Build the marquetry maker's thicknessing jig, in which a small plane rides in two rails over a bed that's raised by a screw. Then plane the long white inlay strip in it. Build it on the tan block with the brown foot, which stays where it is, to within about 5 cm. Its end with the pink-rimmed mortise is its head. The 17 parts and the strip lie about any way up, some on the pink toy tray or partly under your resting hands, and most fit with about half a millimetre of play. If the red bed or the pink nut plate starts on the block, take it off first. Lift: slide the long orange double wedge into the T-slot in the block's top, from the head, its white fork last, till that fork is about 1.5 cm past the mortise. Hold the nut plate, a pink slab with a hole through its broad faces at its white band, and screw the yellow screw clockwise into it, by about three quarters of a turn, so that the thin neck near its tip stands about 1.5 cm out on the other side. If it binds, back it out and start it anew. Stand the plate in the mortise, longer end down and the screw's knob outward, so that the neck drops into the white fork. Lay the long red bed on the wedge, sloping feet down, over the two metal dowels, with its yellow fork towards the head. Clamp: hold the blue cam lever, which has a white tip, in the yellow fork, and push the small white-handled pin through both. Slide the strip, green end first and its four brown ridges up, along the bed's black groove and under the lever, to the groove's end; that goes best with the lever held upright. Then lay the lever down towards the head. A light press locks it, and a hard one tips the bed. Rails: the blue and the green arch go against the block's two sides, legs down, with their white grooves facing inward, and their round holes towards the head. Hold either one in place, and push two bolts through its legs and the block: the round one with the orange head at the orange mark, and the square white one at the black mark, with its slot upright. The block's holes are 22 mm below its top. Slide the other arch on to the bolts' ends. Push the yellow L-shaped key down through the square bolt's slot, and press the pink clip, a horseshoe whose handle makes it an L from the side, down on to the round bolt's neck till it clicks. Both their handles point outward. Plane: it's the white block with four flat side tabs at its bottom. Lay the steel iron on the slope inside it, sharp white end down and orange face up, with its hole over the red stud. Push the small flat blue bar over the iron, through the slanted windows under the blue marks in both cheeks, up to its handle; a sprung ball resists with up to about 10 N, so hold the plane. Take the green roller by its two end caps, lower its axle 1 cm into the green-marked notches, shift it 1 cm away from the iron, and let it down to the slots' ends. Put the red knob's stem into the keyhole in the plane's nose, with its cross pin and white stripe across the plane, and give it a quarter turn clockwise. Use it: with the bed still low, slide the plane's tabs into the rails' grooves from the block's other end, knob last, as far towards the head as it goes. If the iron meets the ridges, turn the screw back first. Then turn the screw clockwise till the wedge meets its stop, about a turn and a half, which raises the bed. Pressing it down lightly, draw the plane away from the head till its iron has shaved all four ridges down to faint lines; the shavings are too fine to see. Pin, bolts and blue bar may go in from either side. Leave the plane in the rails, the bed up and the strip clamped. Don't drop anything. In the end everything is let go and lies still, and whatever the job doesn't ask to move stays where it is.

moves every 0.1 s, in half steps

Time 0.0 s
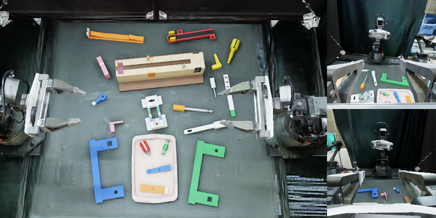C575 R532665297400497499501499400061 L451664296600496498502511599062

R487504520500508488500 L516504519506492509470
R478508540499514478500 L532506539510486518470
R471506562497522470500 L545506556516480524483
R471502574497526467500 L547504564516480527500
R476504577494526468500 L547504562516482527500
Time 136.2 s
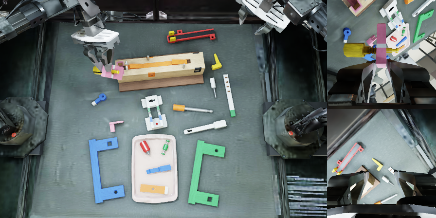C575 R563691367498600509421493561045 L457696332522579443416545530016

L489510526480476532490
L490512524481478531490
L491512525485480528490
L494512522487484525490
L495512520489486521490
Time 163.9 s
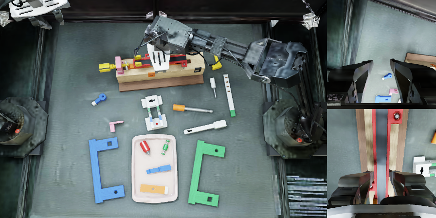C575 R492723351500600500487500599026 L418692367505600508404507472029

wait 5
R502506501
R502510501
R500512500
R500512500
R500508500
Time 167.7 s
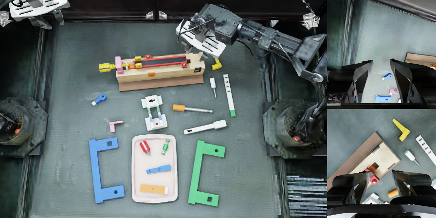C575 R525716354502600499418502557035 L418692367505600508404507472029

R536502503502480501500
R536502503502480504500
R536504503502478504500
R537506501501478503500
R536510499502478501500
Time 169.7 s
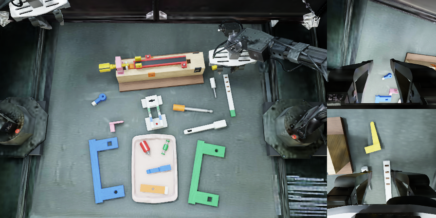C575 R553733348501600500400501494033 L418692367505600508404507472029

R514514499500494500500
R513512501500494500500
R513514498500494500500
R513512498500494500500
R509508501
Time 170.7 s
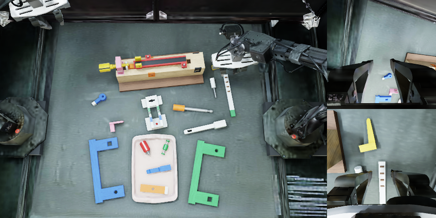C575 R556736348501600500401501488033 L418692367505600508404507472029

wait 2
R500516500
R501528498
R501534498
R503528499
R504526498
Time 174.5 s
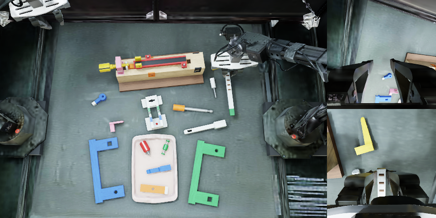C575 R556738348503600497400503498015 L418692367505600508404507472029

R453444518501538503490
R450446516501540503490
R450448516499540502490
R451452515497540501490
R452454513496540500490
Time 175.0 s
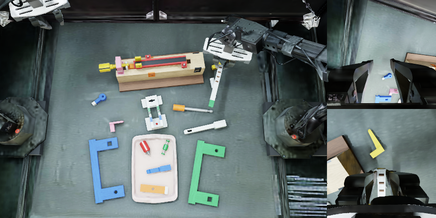C575 R547728351502600495405503530015 L418692367505600508404507472029

R453456511496540500490
R454458509497540498490
R453458508497542498490
R454460507497542498490
R455462508497540498490
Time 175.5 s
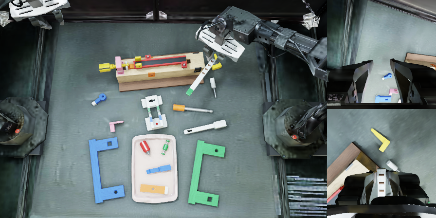C575 R539721353502600490421508561015 L418692367505600508404507472029

R455464508497540498490
R455466508498540496490
R455470505498540496490
R456474503498540496490
R457478502496540495490
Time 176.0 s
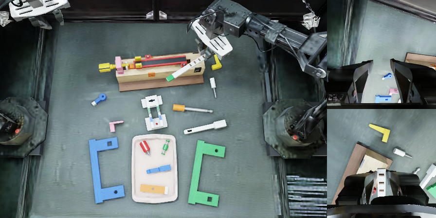C575 R532717354503599486446513583015 L418692367505600508404507472029

R461482502496536495490
R464486501498532496490
R467488501499530497490
R467492501498530496490
R469494500499528497490
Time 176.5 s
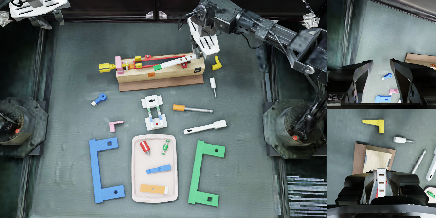C575 R526717355503598483470517594015 L418692367505600508404507472029

R472496499499524497490
R477496500499520497490
R478498498499518497490
R478498498499518497490
R479498496499516497490
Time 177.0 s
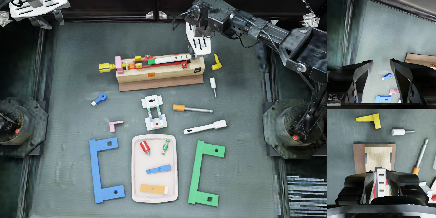C575 R523719355504598481487520597015 L418692367505600508404507472029

R483494497501510498490
R488490497
R489488498
R489488498
R489488498
R489488498
R492488498
R492486498
R492486498
R492486498
R492486498
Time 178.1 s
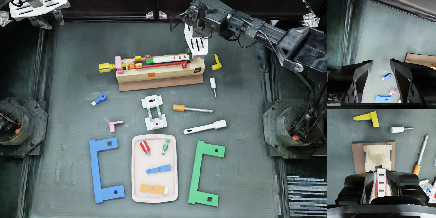C575 R521719355504598480490520597015 L418692367505600508404507472029

R491488499
R496492500
R497492501
R499494502
R499494502
R499494502
R499494502
R497494501
R497494501
R499494502
R497494501
R499494502
R499494502
R499498502
R499502502499498502490
R501506503497498501490
R501510503
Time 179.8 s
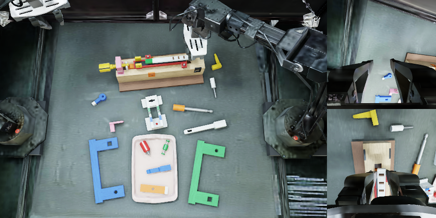C575 R521719355504598480489520597015 L418692367505600508404507472029

R501514503
R502516501
R502512504
R503510507
R504510505503498499490
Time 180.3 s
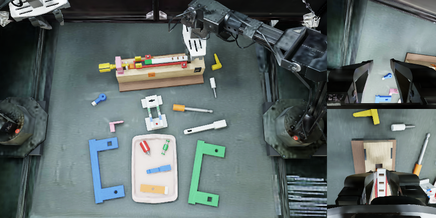C575 R520721355504598480489520597015 L418692367505600508404507472029

R503506502509498501490
R503506499513498501490
R504504500516500501490
R506502501516500501490
R507502500516500501490
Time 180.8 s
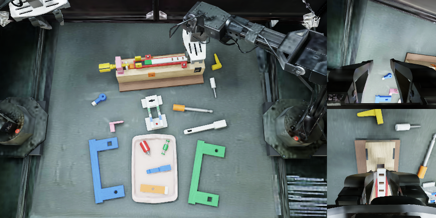C575 R520722355503599489488511599015 L418692367505600508404507472029

R504502500516500501490
R506502499515500502490
R507500500511500502490
R506502499
R506500501
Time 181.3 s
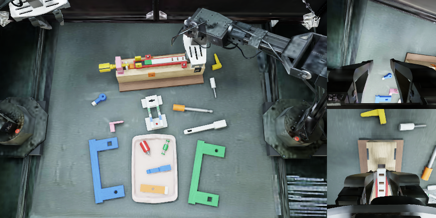C575 R520722355502600497488503599015 L418692367505600508404507472029

R504500500
R507500500
R507500500
R504500500
R504500500
R504500500
R504500500
R506500499
R506500499
R504500500
R504500500
R504500500501500498516
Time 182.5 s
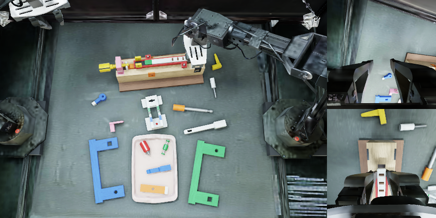C575 R520722355501600498488503599016 L418692367505600508404507472029

R504500500500500500516
R502500501500500500513
hold
hold
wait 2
R510480511
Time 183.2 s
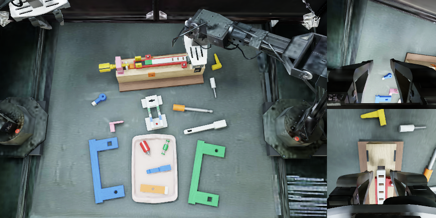C575 R521722355502600497488503599029 L418692367505600508404507472029

R521462520502502501500
R526472526503504502500
R521486527504504505500
R518502520
R517508515503500502500
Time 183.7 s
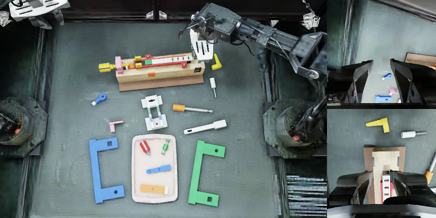C575 R525719358501600499490502599029 L418692367505600508404507472029

R514506511
R508502510503500502490
R506500506502500501490
R504498505502500501494
R504496505
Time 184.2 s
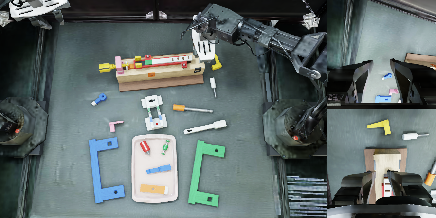C575 R526720359500600500490500599020 L418692367505600508404507472029

R504498505
R504498505
R501502506
R498508503
R496510502
R497514501
R500514500
R501514498
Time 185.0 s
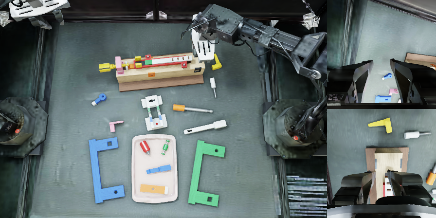C575 R525720359499600501490499599020 L418692367505600508404507472029

R503514499
R502512501
R502512501
R502510501
R500510500
R500510500
R502510501
R502510501
R502510501
R500510500
R500510500
R502510501
R502510501
R502510501
R500512500
R500510500
R502510501
R502510501
R493512500
R485512498
R478510498
R471506498
R472506497
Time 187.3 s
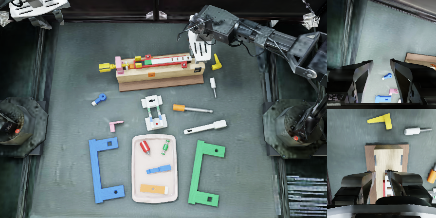C575 R523721359499600500491500600020 L418692367505600508404507472029

R471506498
R479506499
R482508498
R480506497
R479506499
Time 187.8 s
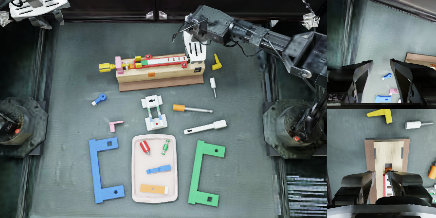C575 R519721359499600500491499600020 L418692367505600508404507472029

R478506498
R478508498
R479508496
R485508498
R489508498
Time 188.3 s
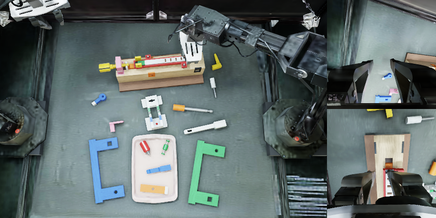C575 R516721359499600501491499600020 L418692367505600508404507472029

R494508499
R494510499
R494510499
R494510499
R494510499
R494510499
R495508497
R497508498
R497508498
R497508498
R497508498
R497508498
R497508498
R497508498
R497508498
R498502496
R499496497
R506496499
R510498499
R516498501
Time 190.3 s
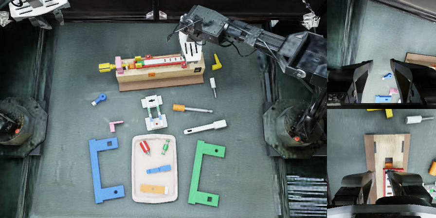C575 R516721358500600500490500600020 L418692367505600508404507472029

R522498502
R521500504
R518502504
R510502504500498500500
R501500503
